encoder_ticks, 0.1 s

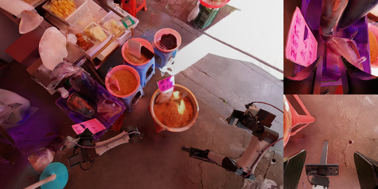R joints -11 86 110 -86 -5 -9, 279 -358 795, 47 -1 -88, -2 -100 0, 87. L joints 128 76 82 -66 61 25, -46 597 788, 54 73 -42, 82 -32 48, 30. Camera 44 233 1671, 28 7 -96, 26 -97 0
1918,3023,3295,1067,1995,1942,87,3507,2918,2982,1302,2743,2331,30

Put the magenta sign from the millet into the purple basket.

1918,3023,3295,1067,1995,1942,87,3405,2727,2929,1333,2644,2179,37
